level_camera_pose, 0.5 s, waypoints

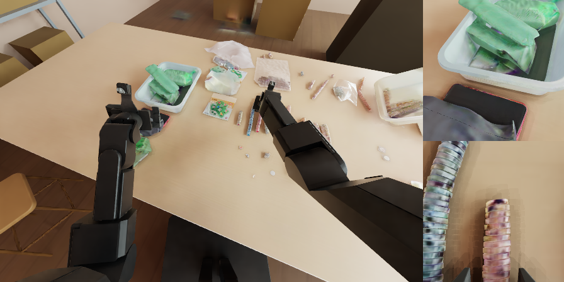R 261 546 507, 16 87 47, 94 0 -33, 29. L -241 365 342, -9 41 91, 99 12 4, 99. Base. Camera 562, 0 86 50, 100 0 0
R565637377516587547594500467029 L440591336491541591599512504099 B500500500

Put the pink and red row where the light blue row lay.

R565637377516587547594501467008
